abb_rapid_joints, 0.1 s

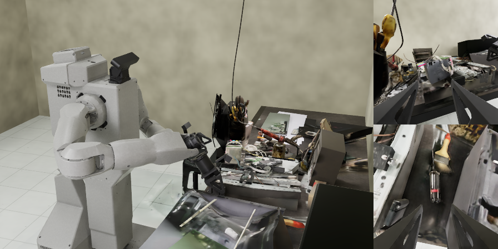R joints -89 -59 91 109 -116 -48 -48, 659 -214 110, 60 4 -80, 33 -92 20, 54. L joints -13 46 -23 -139 21 5 -36, 456 156 127, 96 -18 22, -16 -98 -11, 63. Torso joints -555. Base. Camera 1118 -1645 920, -37 87 -34, 92 39 0
T_ROB_R: MoveAbsJ [-88.6,-58.8,91.4,109.0,-115.9,-47.8,-48.3], vmax, fine, tool0;
T_ROB_R: g_MoveTo 54.0;
T_ROB_L: MoveAbsJ [-13.2,46.0,-23.4,-139.4,21.2,5.1,-36.0], vmax, fine, tool0;
T_ROB_L: g_MoveTo 63.2;
Set_torso [-555.0];
Set_base [0.0,0.0,0.0];

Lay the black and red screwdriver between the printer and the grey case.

Stop;
